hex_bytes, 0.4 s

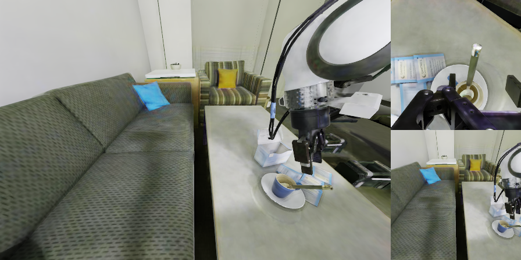R 320 273 232, 23 90 -36, -82 -1 -57, 65. Camera 457, -1 54 84, 100 2 0

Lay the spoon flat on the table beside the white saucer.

7FF8028057F78067F8411
